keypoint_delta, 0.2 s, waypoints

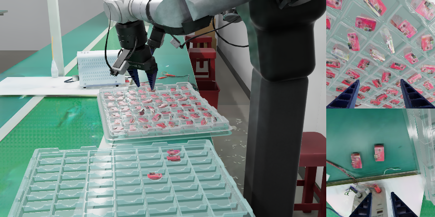R -65 360 1701, -26 96 4, -15 0 -99, 26. L -61 354 1293, 15 97 21, -79 -1 61, 57. Camera 464, 0 32 95, 100 0 0

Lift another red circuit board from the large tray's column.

R512510490502499501504502510 L500500500496500503503500497
